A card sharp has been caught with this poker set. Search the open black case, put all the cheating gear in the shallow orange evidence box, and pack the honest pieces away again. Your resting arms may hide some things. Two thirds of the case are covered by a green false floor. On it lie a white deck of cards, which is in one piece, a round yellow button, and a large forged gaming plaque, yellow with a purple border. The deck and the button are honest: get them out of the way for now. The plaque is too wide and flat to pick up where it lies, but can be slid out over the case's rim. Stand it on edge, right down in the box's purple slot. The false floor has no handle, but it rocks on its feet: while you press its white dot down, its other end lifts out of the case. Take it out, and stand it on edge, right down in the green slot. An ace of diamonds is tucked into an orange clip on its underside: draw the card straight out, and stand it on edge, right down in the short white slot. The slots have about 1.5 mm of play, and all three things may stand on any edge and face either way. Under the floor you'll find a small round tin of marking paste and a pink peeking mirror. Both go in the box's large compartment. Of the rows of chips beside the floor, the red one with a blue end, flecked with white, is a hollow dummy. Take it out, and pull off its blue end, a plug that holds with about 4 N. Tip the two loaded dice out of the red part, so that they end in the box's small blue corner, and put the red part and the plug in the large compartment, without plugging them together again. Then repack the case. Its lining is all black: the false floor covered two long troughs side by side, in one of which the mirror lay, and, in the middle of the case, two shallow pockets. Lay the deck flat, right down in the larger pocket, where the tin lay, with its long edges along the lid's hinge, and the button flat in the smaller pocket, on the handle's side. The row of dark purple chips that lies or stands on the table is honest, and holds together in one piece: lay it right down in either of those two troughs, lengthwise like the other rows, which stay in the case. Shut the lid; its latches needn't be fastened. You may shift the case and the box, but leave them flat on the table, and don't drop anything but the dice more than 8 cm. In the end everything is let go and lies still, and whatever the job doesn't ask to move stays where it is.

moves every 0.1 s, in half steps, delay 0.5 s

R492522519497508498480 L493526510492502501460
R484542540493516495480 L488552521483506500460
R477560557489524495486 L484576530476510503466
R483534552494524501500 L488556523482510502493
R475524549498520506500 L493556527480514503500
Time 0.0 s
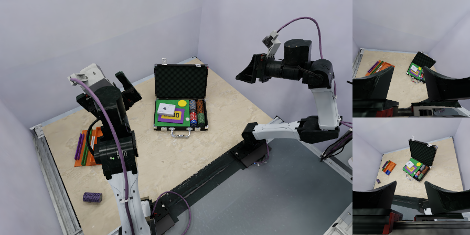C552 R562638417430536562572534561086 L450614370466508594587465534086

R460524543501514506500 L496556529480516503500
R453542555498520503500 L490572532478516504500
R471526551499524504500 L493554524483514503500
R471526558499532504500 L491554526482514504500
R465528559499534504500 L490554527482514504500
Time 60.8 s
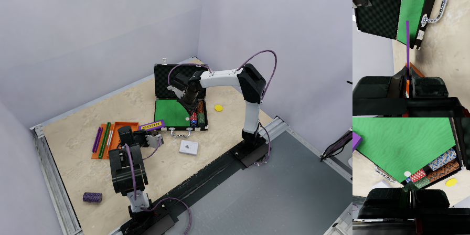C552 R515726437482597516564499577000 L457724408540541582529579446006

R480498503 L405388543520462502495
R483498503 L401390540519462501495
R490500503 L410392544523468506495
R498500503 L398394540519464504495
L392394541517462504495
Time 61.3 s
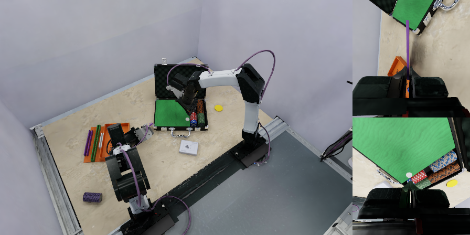C552 R513726437482597516564500577000 L444725402528554580557557441006

L406396546521468508495
L396398546519466508495
L392404548517466507495
L402402555522474511495
L413402561530480519495
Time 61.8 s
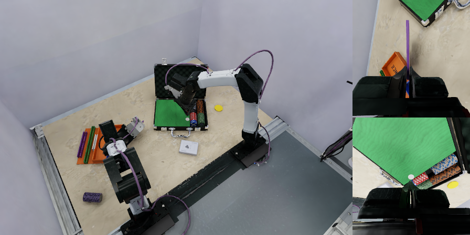C552 R511726437481597517565500576000 L437723399522561577573542446006

L408404557528478520495
L395402555522472513495
L398400560526476516495
L408404564530482524495
L404408559527480521495
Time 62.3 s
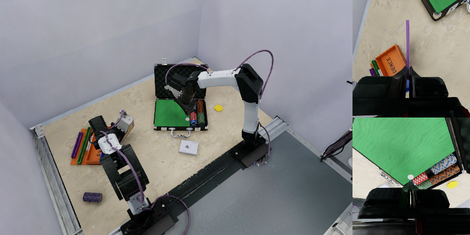C552 R511726438481597517565499576000 L429722396516568571585526455006

L391406557521474515495
L394404562524478517495
L405408565530484524495
L402412558525482523495
L389412556520476517495
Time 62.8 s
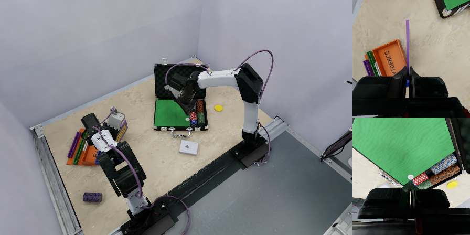C552 R511726438481597517565499576000 L424721393514574566592516463006

L393412561523478519495
L382416556520474517495
L382418551517474517495
L392420555520480519495
L401426557526486526495
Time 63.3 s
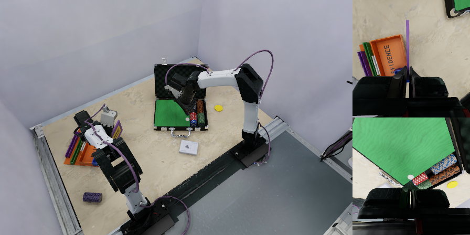C552 R511726438481597517565499576000 L418719392513579560597504474006

L406438553525486527495
L399442556523486526495
L397446559523486526495
L397454559527488531495
L405456558530490534495
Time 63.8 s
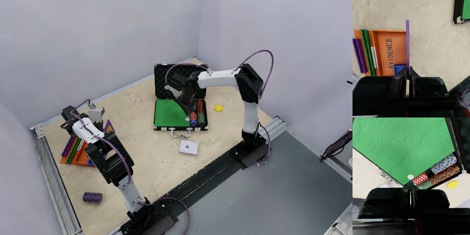C552 R511726438481597517565499576000 L410717390513583554599492488006

L408456560531492536495
L409460563532494538495
L406466563532494538495
L406470563532496538495
L406468563532496538495
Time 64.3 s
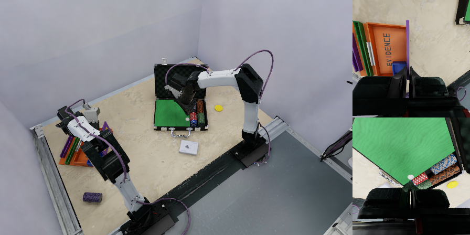C552 R511726438481597517565499576000 L408719389515585551599486494006

L409464563531496539495
L410458564533496540495
L410456564533496540495
L410456564533496540495
L410454564533496540495
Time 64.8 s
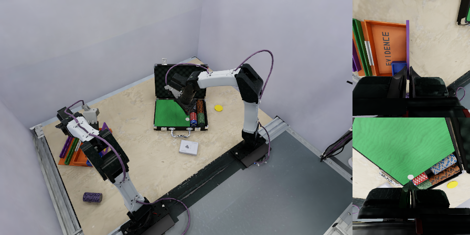C552 R511726438481597517565499576000 L407720389515585550599485495006

L414454562532496538495
L420454561531498536495
L431456559530500534495
L439458558528502530495
L450462553526502526495
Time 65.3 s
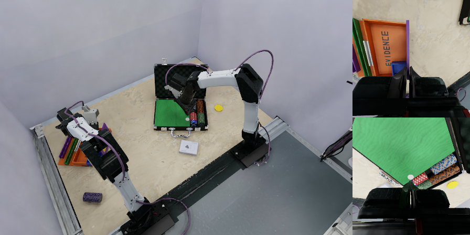C552 R511726438481597517565499576000 L406721389514585551599487496006

L459466547524504522495
L468476538519504518495
L476482530515504513495
L484484523512504511495
L490488517510502507495
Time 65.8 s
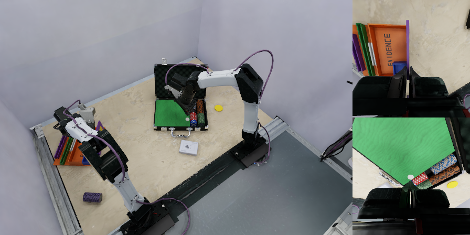C552 R511726438481597517565499576000 L400719392506583555600495498006

L495490511507502505495
L500494507
L503498502
L506498499
L506500499
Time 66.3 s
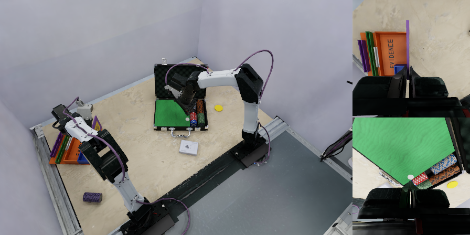C552 R511726438481597517565499576000 L396716396500580561600502497006

L506500499
L507500497
L507500497
L506500499
L506500499
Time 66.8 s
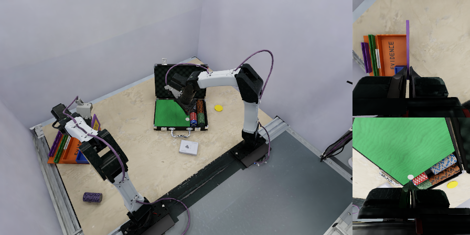C552 R511726438481597517565499576000 L395716397499578562600503497006

L506500499
L504500498
L503486495505500496495
L503474492511500495495
L503462492518500496495
L500454490521500495495
L493462490521500495495
L487480491520500492495
L484502491517500490495
L480512493517502490495
L486528495513502489495
L492540497510502490495
L504558498503504490495
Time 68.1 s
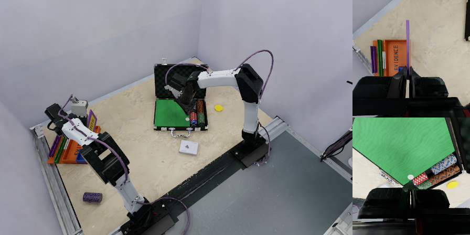C552 R511726438481597517565499576000 L392707397498570572600505497006

L510566497498502489495
L511566495498502489495
L511560495496502488495
L511558495496502488495
L509556494495500487495
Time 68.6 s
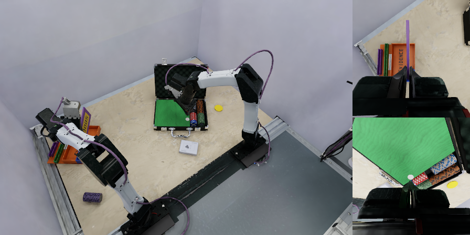C552 R511726438481597517565499576000 L387706397498562578600506498006

L510562493494500488495
L513566492492500487495
L513566492493500485495
L512560494493500485495
L512554494492500487495
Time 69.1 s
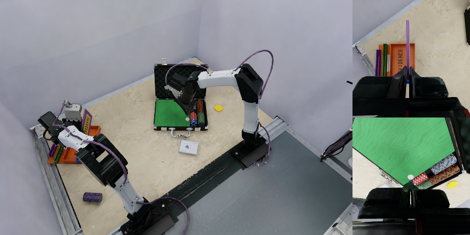C552 R511726438481597517565499576000 L388709398498561579600507498006

L513548492494500488495
L513548492492500487495
L514548490492500487495
L514546490493500485495
L514544490492500487495
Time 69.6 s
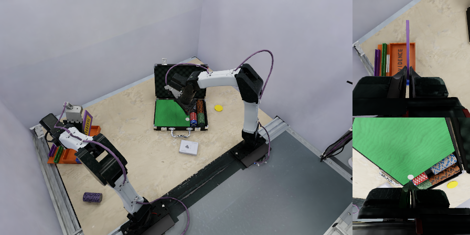C552 R511726438481597517565499576000 L387712398498561579600507498006

L510532493495500489495
L506514495497500493495
L504500498
L503494500
L501496498
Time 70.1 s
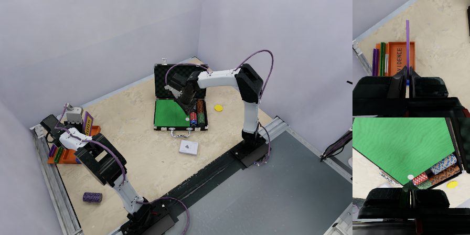C552 R511726438481597517565499576000 L388716397500562578600504497006

L501496498
L498494499
L498494499
L497494500
L497494500
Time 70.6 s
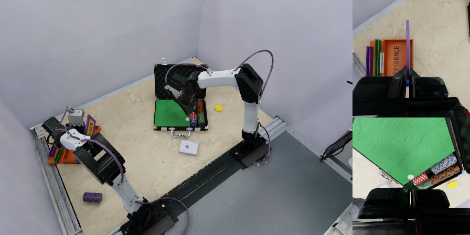C552 R511726438481597517565499576000 L389719397502563577600501497006

L496492502
L496494502
L509494504500502500495
L523494506497502498495
L537494509
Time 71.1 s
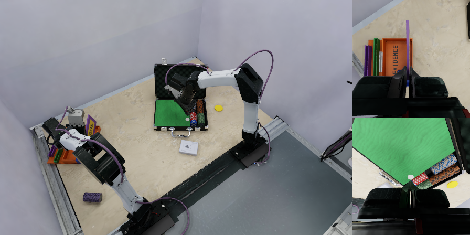C552 R511726438481597517565499576000 L390719396502564577600500497006

L548494512496500499495
L558492515
L564490514
L570490513497498500495
L571492514
L568494514500496500495
L567494513
L564494514502494501495
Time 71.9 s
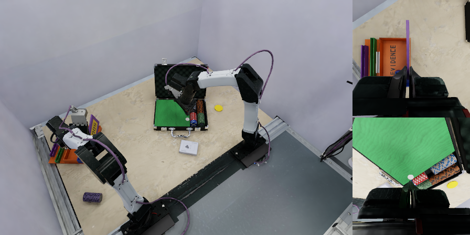C552 R511726438481597517565499576000 L395719398503565576600499497006

L564494514502494501495
L563494515502494501495
L563494515502494501495
L563494515502494501495
L561494514502494501495
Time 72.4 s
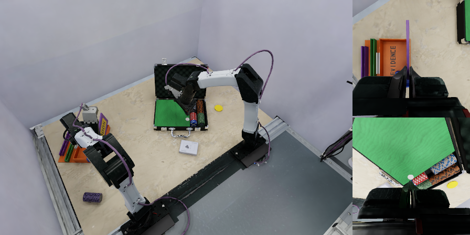C552 R511726438481597517565499576000 L406719400503566575600498498006

L561494514502494501495
L560492513502492501495
L560492513503492502495
L560492513503492502495
L560494513503492502495
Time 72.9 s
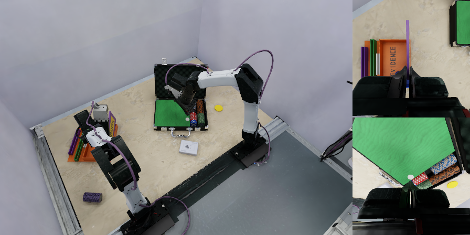C552 R511726438481597517565499576000 L417719403502566575600498499006

L557494513503492502495
L557494513503492502495
L556492515505492503495
L556492515505492503495
L556490515505492503495
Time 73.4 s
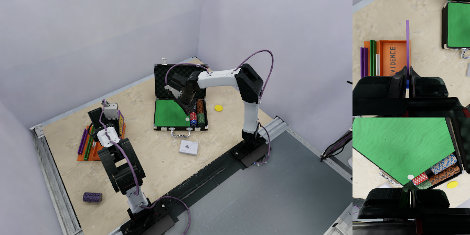C552 R511726438481597517565499576000 L428719405501567574600497500006

L554490514506492502495
L554488514506490502495
L536488511508492503495
L520488507508492503495
L505488503508492503495
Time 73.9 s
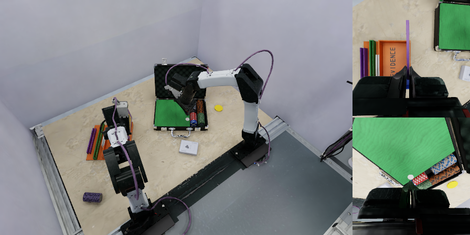C552 R511726438481597517565499576000 L439720408501568574600497502006

L498488503508492506495
L486482502508494506495
L473476500508494506495
L467452498505496506495
L468430497501496506495
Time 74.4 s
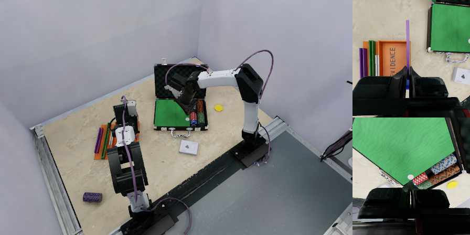C552 R511726438481597517565499576000 L446720409500568573600496503006

L463406496498498506495
L465388497497500508495
L448408487494502508495
L431438476488502506495
L416474467482502504495
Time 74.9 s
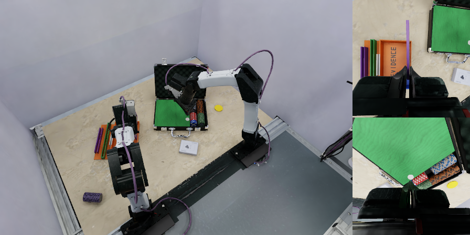C552 R511726438481597517565499576000 L444718408499569573600495506006

L408500467478504504495
L420516475479506502495
L423526477477508501495
L423522477479510502495
L424512483483510503495
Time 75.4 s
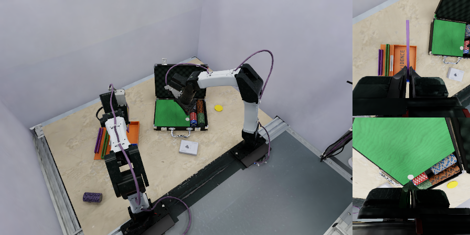C552 R511726438481597517565499576000 L433700408496569573600497509006

L420510482485510504495
L421512480483510503495
L425512481482510502495
L434522482484508501495
L451528482486508500495
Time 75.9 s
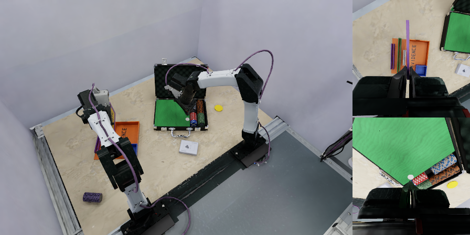C552 R511726438481597517565499576000 L416702404496576565599497510006

L466532483487508498495
L474526489490508500495
L480524493493508500495
L486524495494506501495
L487526498497506500495
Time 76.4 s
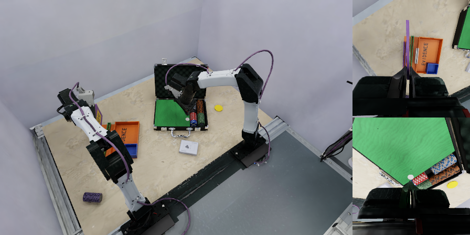C552 R511726438481597517565499576000 L401704401496581559600498510006

L488528499497506500495
L486532500
L486536500
L488538499
L491534499
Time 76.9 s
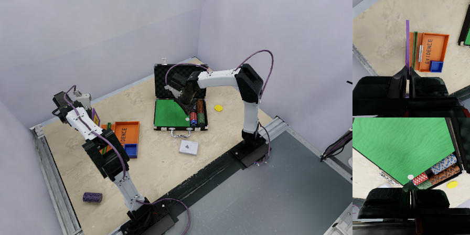C552 R511726438481597517565499576000 L399706400497582557600498508006

L495532497
L495528497
L495528497
L495526497
L495526497
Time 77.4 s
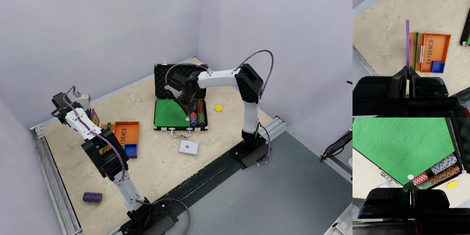C552 R511726438481597517565499576000 L398708400497582558600498508006

L496526495
L498518496
L500508497
hold
L499496502
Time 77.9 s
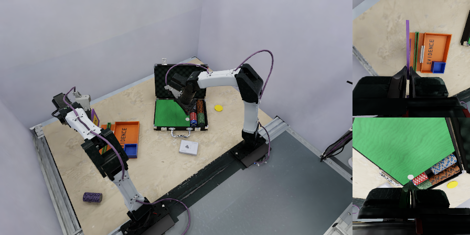C552 R511726438481597517565499576000 L397709400497582557600499507006

L500496500
L500496500
L500496500
L500496500
L500496500
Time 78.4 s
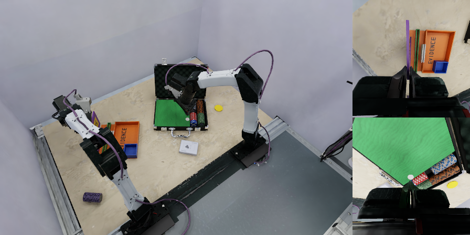C552 R511726438481597517565499576000 L397712399498583556600498506006

hold
L500496500
hold
L501502496500500503495
L503508490502502504495
L503508490
L504504488501502506495
L500490493506504509495
L499484494507504510495
L501484491507504510495
L501484488507504510495
L501486488507504510495
L500486490506504509495
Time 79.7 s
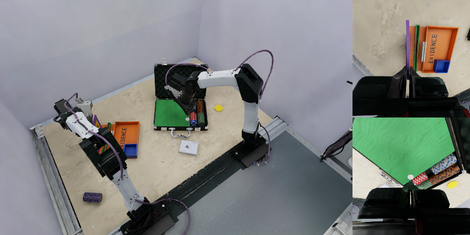C552 R511726438481597517565499576000 L398717398500584554600497505006

L499488492503502507495
L497488493500500507495
L497488493500500507495
L497488493500500507495
L497488493500500507495
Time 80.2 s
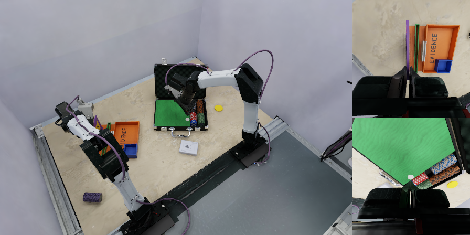C552 R511726438481597517565499576000 L398717396499582557600499503006

L499488494501500506495
L498488496
L497490498
L497492500
hold
hold
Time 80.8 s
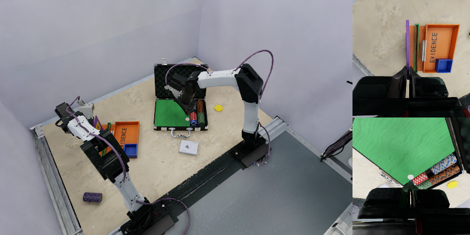C552 R511726438481597517565499576000 L398717396498582557600501502006

hold
hold
L499504502
L498506503
L498510503498500499495
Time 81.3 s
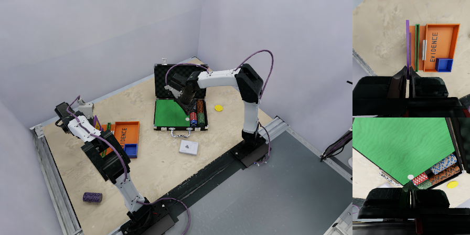C552 R511726438481597517565499576000 L398715395497582558600503502006

L498514503
L498520503495500497495
L498524503496500495495
L497528505495500494495
L497532505495500494495
L497538505495500494495
L497542505495500494495
L497542505495500494495
L498546503495500494495
L500552500495500494495
L501554498495500494495
L503550500493500493495
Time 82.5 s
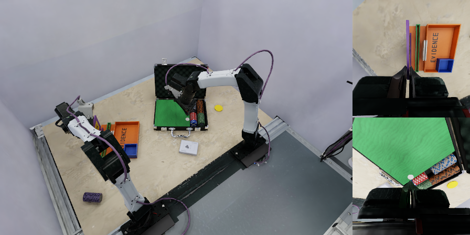C552 R511726438481597517565499576000 L397716396496581558600503502006

L504548498493500493495
L502548497493498493495
L502548497493498493495
L502548497493500493495
L502548497493500493495
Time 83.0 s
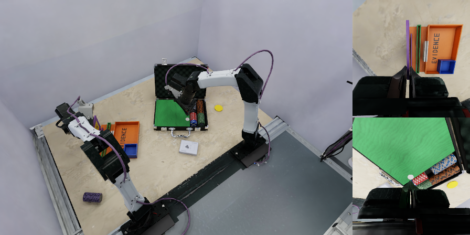C552 R511726438481597517565499576000 L397717396496581559600504502006

L502546497493500493495
L502548497493500493495
L502546497493500493495
L502546497493500493495
L503546495493500493495
L503546495493500493495
L503546495493500493495
L500500500500500500495
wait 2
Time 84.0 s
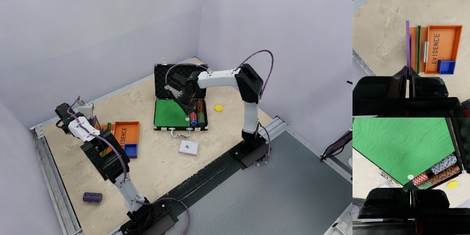C552 R511726438481597517565499576000 L397717397496581559600504503006

hold
L502502497
L503502495
L505502493
L507500493
L507502493
L506502492
L506502492
L506502492
L506502492
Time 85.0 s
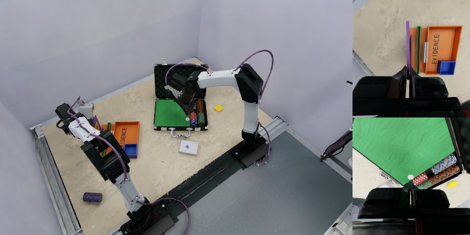C552 R511726438481597517565499576000 L397717397495580560600504502006

L506502492
L506502495
L505502493
L505502493
L505502493
L506502495
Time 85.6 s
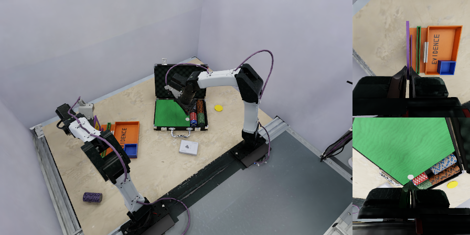C552 R511726438481597517565499576000 L397717397495580560600504503006

L506502495
L505502493
L503502495
L502502497
hold
L497494508
L497492510
L497492510
L500498514
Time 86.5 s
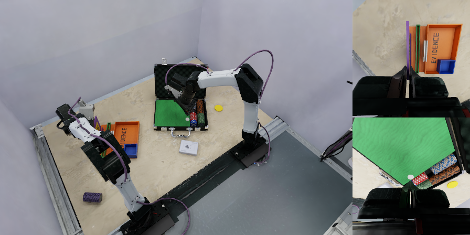C552 R511726438481597517565499576000 L398718395496581558600503503006

L500504517
L502508518
L497514518
L497518518
L496520519
L496518519
L497514518
L497514518
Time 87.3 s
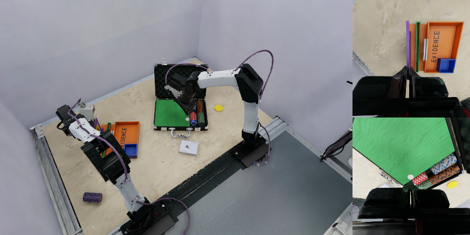C552 R511726438481597517565499576000 L398719395496581558600503503006

L498514516
L497514515
L497514515
L498512513
L497512510
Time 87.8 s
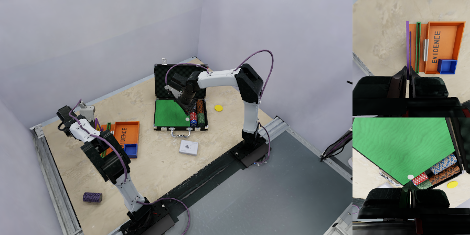C552 R511726438481597517565499576000 L398720395496581559600504503006

L497510505
L497504500
hold
hold
hold
L498500499500502500525
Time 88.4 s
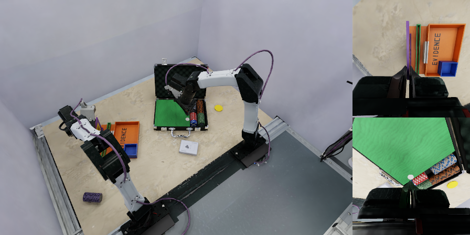C552 R511726438481597517565499576000 L398721397495580559600504503006

L498500499500502500525
L500500497500502500522
L502500497
L504500498
L504500498
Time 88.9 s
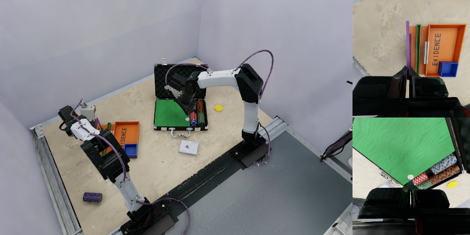C552 R511726438481597517565499576000 L398721397496580559600503503008

L504500498
L504500498
L504500498
L502478480
L501454461498498499500
L501452464
